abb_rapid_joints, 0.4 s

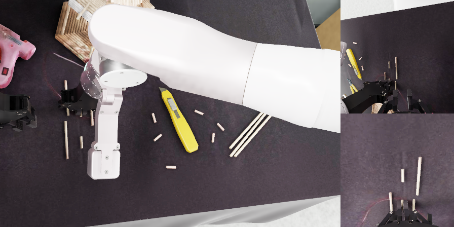R joints 81 -3 -111 -57 -14 -23 58, 437 75 11, 7 6 -100, 0 100 6, 3. L joints -87 61 110 -93 37 -50 -16, 386 176 89, 0 -57 -82, 0 82 -57, 18. Camera 159 184 709, 34 -35 -87, -13 -94 32
T_ROB_R: MoveAbsJ [80.8,-3.1,-111.4,-57.0,-14.2,-23.3,57.6], vmax, fine, tool0;
T_ROB_R: g_MoveTo 3.3;
T_ROB_L: MoveAbsJ [-87.2,60.6,110.4,-92.7,37.3,-49.9,-16.3], vmax, fine, tool0;
T_ROB_L: g_MoveTo 17.5;

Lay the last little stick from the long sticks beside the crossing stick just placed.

T_ROB_R: MoveAbsJ [79.5,-2.9,-109.4,-56.7,-16.1,-23.7,58.7], vmax, fine, tool0;
T_ROB_R: g_MoveTo 0.0;
T_ROB_L: g_MoveTo 18.3;
